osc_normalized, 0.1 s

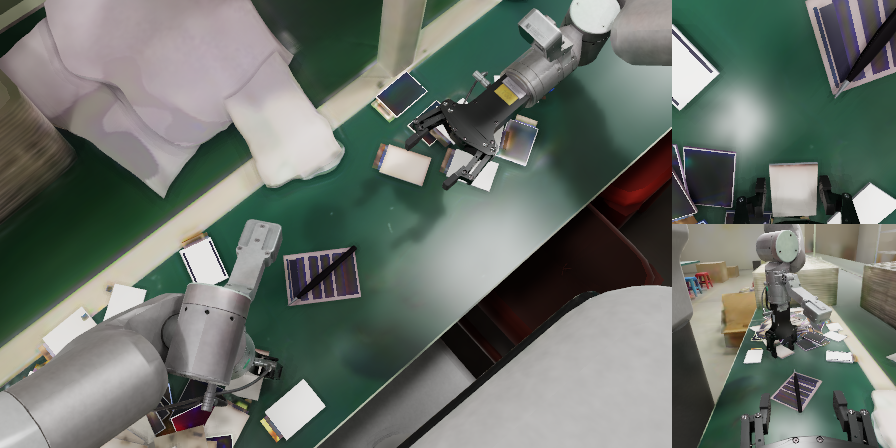R 304 -242 138, 0 100 -9, 100 0 0, 60. L 278 85 13, 0 0 -100, -79 -61 0, 52. Camera 138 54 844, 24 -20 -95, -65 -76 0

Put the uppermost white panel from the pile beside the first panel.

[0.000, 0.000, 0.000, 0.000, 0.000, 0.000, -0.72, 0.000, 0.000, 0.000, 0.000, 0.000, 0.000, -0.28]
